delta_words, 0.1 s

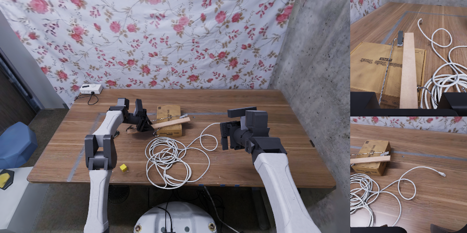R 211 597 440, -15 63 76, 98 1 18, 70. L -144 766 669, 88 43 20, 22 0 -97, 26. Camera 837, -1 71 70, 100 2 0

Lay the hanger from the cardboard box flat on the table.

R left 21 down 8 away 14 tipaway 1 ccw 12 tipleft 1 close 3 L right 4 up 58 near 6 tipaway 6 cw 1 close 26
